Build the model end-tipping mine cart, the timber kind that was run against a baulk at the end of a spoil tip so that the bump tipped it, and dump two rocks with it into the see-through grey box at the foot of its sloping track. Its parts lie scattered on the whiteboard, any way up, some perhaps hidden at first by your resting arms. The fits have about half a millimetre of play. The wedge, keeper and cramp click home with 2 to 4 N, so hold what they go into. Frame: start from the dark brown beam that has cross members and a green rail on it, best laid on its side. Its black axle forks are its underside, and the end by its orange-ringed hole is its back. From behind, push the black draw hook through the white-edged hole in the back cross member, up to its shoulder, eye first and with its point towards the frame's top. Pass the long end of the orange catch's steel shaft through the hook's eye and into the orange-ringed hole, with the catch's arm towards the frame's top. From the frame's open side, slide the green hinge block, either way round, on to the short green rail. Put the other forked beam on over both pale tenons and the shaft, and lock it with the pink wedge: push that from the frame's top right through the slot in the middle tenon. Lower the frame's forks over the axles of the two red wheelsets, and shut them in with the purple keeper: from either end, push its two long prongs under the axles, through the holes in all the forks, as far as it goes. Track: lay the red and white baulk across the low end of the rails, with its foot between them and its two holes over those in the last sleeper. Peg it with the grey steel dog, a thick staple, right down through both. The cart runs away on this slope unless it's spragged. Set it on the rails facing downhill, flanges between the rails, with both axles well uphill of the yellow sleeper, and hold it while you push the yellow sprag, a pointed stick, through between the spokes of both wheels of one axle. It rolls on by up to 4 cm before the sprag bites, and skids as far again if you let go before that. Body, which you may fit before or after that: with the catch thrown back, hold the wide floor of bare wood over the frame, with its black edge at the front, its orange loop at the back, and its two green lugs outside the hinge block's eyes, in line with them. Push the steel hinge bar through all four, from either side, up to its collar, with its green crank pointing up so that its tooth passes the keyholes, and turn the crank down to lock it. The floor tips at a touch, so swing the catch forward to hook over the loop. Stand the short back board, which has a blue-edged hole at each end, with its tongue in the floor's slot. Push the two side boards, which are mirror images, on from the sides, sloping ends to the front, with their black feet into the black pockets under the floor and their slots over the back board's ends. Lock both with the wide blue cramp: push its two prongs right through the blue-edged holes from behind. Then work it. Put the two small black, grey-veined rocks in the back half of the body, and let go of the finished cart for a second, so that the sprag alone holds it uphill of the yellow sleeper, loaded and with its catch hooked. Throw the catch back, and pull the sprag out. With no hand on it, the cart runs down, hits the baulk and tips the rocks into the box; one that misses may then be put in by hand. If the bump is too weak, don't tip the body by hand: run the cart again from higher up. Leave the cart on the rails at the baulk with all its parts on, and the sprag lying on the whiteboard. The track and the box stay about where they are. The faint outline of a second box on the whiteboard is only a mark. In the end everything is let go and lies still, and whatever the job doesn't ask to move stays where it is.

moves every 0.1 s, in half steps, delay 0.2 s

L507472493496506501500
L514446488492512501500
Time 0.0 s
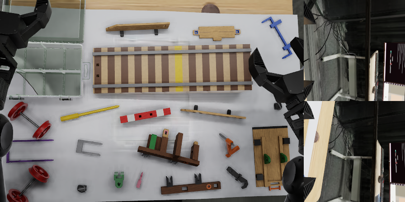C583 R582642297473530592596503527094e575632159 L446639324515526595599498485095e431636183

L529438476491522505500e439484527
L541460460487530506500e427480524
L544484452487532510500
L549494449489532510500
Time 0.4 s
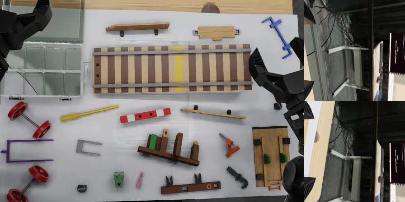C583 R582642297473530592596503527094e575632159 L452632318529535589595497470095e424634186

L534500465493522505500
L531504463493520505483
L540512452491526507484
L536508457493524507486
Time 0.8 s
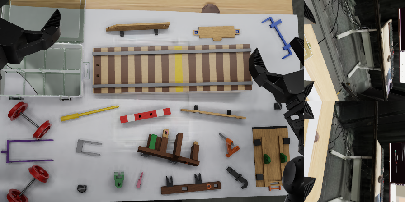C583 R582642297473530592596503527094e575632159 L460632310542543580589499454093e415631187

L534512457495522507481
L541514448495526507486
L540516450493524507490
L538518450495524509483
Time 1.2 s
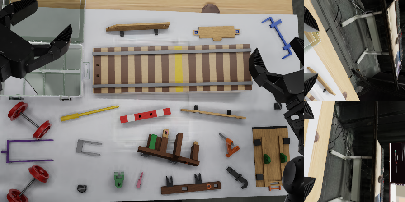C583 R582642297473530592596503527094e575632159 L468635300554549569579500438070e408628187

L543518446495526509486
L543520446495524507490
L543520446495524507483
L542520442497526508486
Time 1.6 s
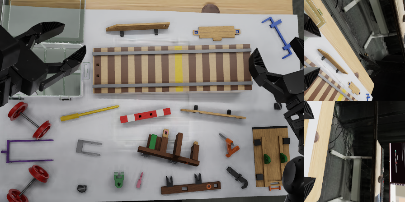C583 R582642297473530592596503527094e575632159 L476638289562555557567502426053e402624186

L542520442497526508489
L542522442497524508487
L543522444497524508490
L544522441495526509493
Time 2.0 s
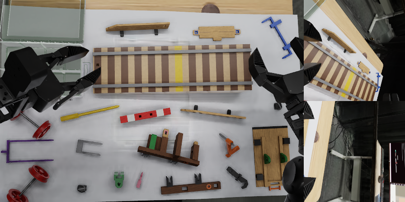C583 R582642297473530592596503527094e575632159 L484643278567560544553503415038e398621187

L527514464499516504500
L527516464499514504500
L536524451497518508500
L544526441497524508500
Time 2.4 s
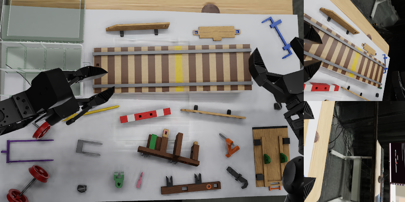C583 R582642297473530592596503527094e575632159 L491647269569563534541503409032e396619189

L529514462499516504500
L530518466499514504500
L535522463499516506500
L535524459497516506500
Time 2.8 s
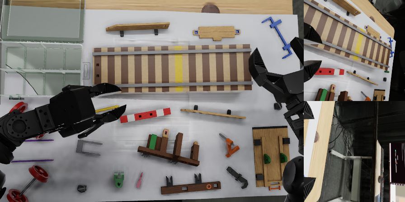C583 R582642297473530592596503527094e575632159 L498651260570567524530503405032e396618191

L528520470497512505500
L518514481498508502500
L515512490
L515514494500504502500
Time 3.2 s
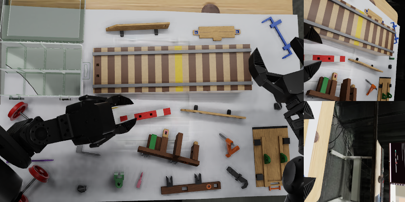C583 R582642297473530592596503527094e575632159 L503655253570570517521502402032e397619194

L515514494
L512512496
L512510496498502500500
L512510496
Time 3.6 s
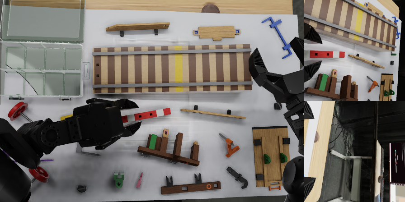C583 R582642297473530592596503527094e575632159 L506657252570570515519503402032e399620196

L512510496500502502500
L510510497
L504506499
hold
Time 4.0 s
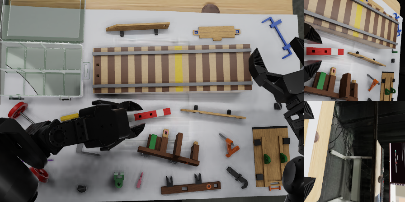C583 R582642297473530592596503527094e575632159 L508659250569571514517502402031e400620196

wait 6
L509510505500502500500
L517518506
L519520505
L512510502
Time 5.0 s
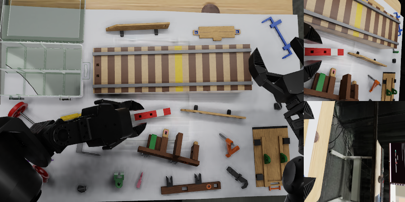C583 R582642297473530592596503527094e575632159 L510662251569571514517502401031e401621197

L508508503
L510506503
L512508502
L513508504
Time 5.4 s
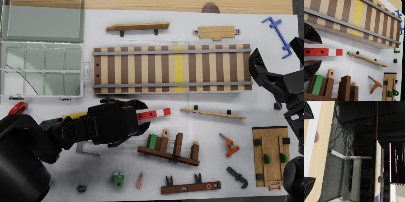C583 R582642297473530592596503527094e575632159 L512664252569571513517502401031e403622198

L510510503
L506506501
L506502501
L506502503
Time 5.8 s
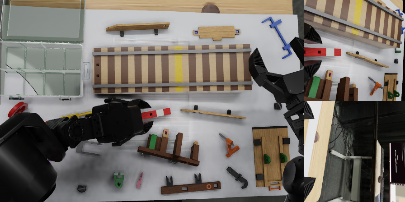C583 R582642297473530592596503527094e575632159 L514666252569571513517502401031e404623198

L504500501500500498469
L502498502500500500468
L500500500500500500478
L498500500500500500484
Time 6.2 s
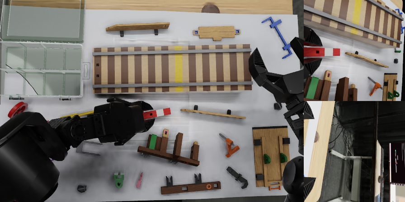C583 R582642297473530592596503527094e575632159 L515666252570571513516502401017e405623198

L498500500500500500484
L500500500500500500484
hold
hold
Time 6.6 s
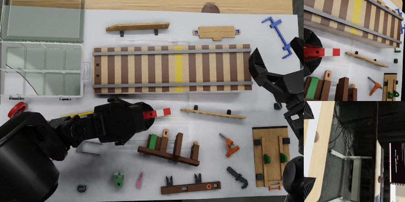C583 R582642297473530592596503527094e575632159 L515666252570571513516502401017e405623198

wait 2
L500486500
L500472500
L504450512511500492490
L507434523522502485490
L500442528528500480490
L498450531529498476490
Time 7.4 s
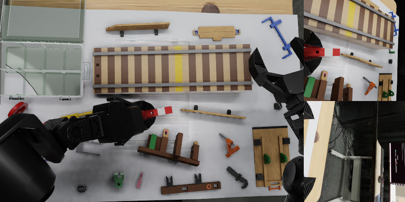C583 R582642297473530592596503527094e575632159 L515658255573566518516509402017e403622197

L494460529526494472490
L489464534524492472490
L481468535518488471490
L477466539516486470490
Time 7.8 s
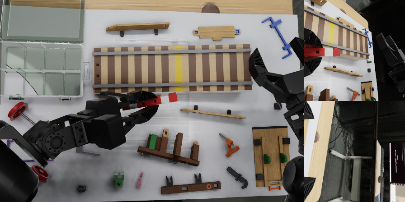C583 R582642297473530592596503527094e575632159 L515648261583545532523525406017e397620189

L471472540508482469490
L468474543500478470490
L465478541490474473490
L465480537485472476490
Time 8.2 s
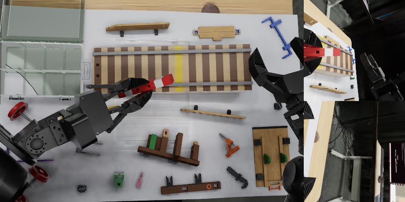C583 R582642297473530592596503527094e575632159 L510640269586523545540524412017e396621181

L464484531481470480490
L465488525478472485490
L468488520476472489490
L470490520477470493490
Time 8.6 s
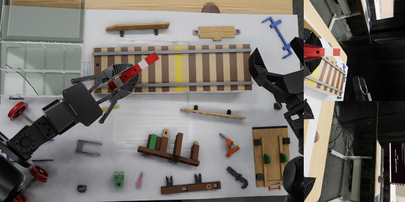C583 R582642297473530592596503527094e575632159 L502638276578519560560505420017e399623175

L474490514477472495490
L474494514477472495490
L472496514477470497490
L473498512476472499490
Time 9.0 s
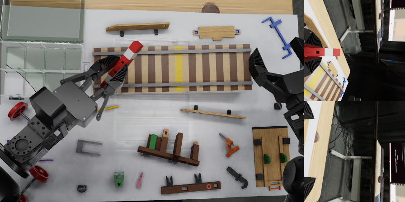C583 R582642297473530592596503527094e575632159 L496639280564529571576490436017e403626171

L473498510478472501490
L473498512480470503490
L475504509478470505490
L475506511478470505490
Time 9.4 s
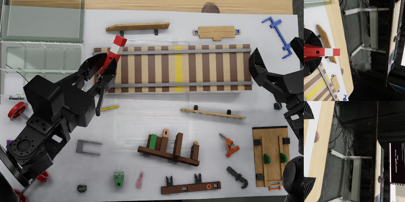C583 R582642297473530592596503527094e575632159 L490642282547544577588482457017e414631171

L475508511479470507490
L477514509479470507490
L479522509481472507490e562510526
L481530507481476507490e538504525
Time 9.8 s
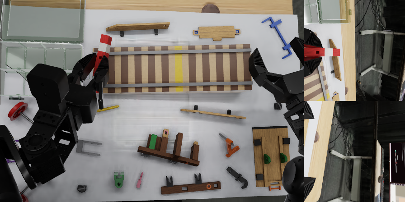C583 R582642297473530592596503527094e575632159 L484645283526559576596482480017e430636174

L487524506487484506490
L496518503494490503490
L496520503496494503490e476498505
L502522498496496501490e465496509
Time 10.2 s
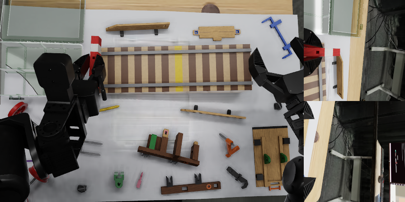C583 R582642297473530592596503527094e575632159 L481650284513567573599485496017e437637177

L498516500
L502514500498498502490
L500514500
L502514500496498501490e466494515
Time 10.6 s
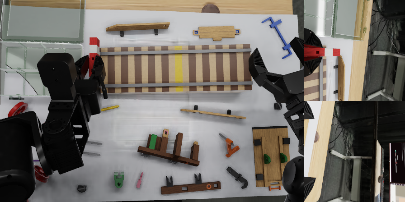C583 R582642297473530592596503527094e575632159 L480654284510569572599487498017e433636178

L502512500e456492518
L498506502
hold
hold
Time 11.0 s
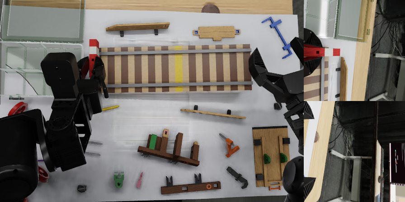C583 R582642297473530592596503527094e575632159 L480657284509570571599487500017e429636179

hold
L502500500
L500504500502498500490
L500506500
L504510497e471494508
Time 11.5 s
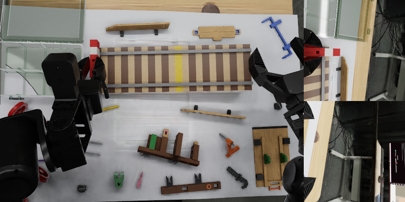C583 R582642297473530592596503527094e575632159 L480657284509570571599487501017e428636180

L504508497e465492513
L500508500
L504506499
L502508502
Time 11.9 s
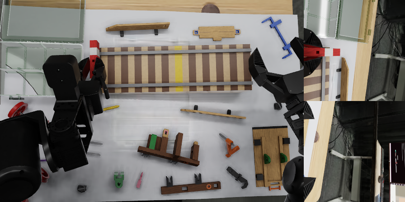C583 R582642297473530592596503527094e575632159 L481658283509570571599487501017e424635180

L502508500
L502510500e483494506
L502508500e483494506
hold
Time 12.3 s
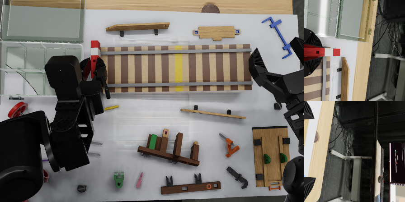C583 R582642297473530592596503527094e575632159 L481660284509570571599486501017e424635180

hold
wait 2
L500500500500500500514
L500500500500500500508
L500500500500500500506
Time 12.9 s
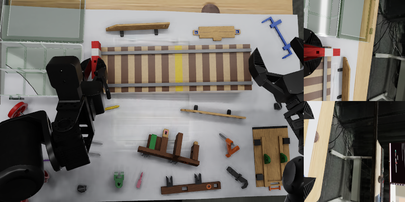C583 R582642297473530592596503527094e575632159 L481660284509570571599487500017e422634181

hold
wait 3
L498490488
L497480478
L496474474
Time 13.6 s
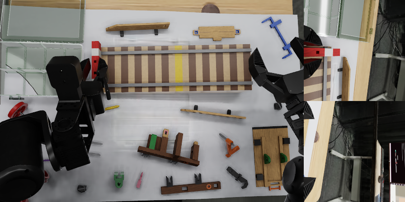C583 R582642297473530592596503527094e575632159 L481659283509570571599487501024e422634180

L495474476
L499468476499510492500
L503462475498520484500
L496468482499526480500
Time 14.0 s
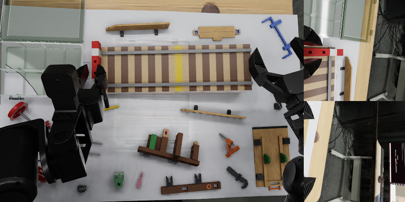C583 R582642297473530592596503527094e575632159 L481654277513570570599484497024e418633178

L496478484501530478500
L492486485501530480500
L494490485502532482500
L494492485504532483500
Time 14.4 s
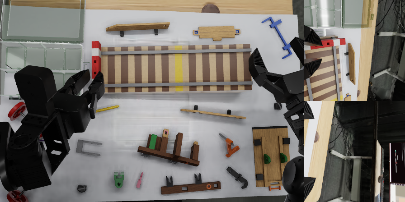C583 R582642297473530592596503527094e575632159 L482649274539566564592468476024e407628176

L492496483506532483500
L491500481506532483500
L489502481508532485500
L489504481510532486507
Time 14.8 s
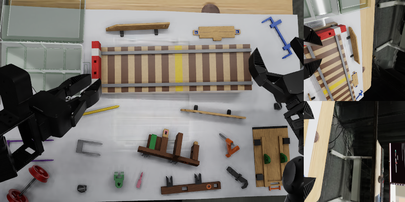C583 R582642297473530592596503527094e575632159 L483647270563557553578458453024e395620174

L491506479510532486508
L491508477511532488509
L491510475513532488506
L490510471515532490507
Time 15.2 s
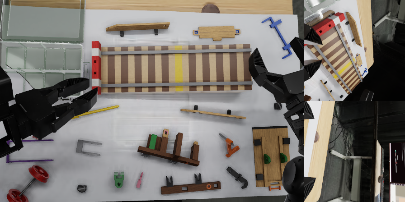C583 R582642297473530592596503527094e575632159 L481647266580545540559456432031e387613172

L488514469515532492505
L488514469518532496506
L487516467520532497500
L485516466520532499506
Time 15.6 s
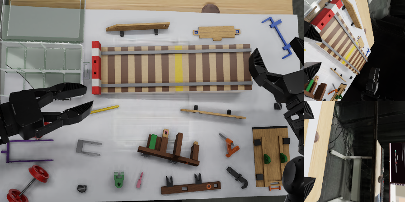C583 R582642297473530592596503527094e575632159 L479648260590535525538463415038e384608172

L483518466520530501505
L481520464523530505505
L481522462523530509500
L476524461520528515500
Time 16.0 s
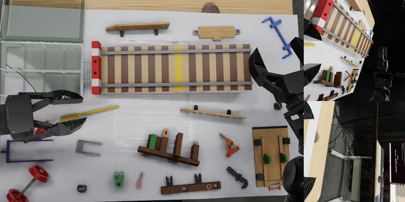C583 R582642297473530592596503527094e575632159 L476651253594533509517478404044e382606173

L476526459521526519500
L476526457519524524500
L475528453514524526500
L478524457510520527500
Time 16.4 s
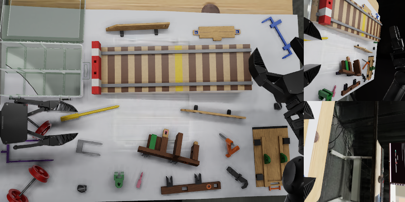C583 R582642297473530592596503527094e575632159 L470657244588548497498496400046e378601174

L483522464507516523500e486474500
L488518469507514519500e490482499
L496508482503508510500
L496506486501504508500
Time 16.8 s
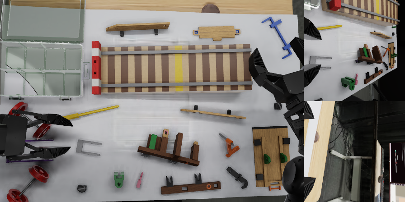C583 R582642297473530592596503527094e575632159 L466662238579561491488500401046e375596174

L496512484499504510500
L496510484501504510500
L498508486501504510500
L496510486501504510500
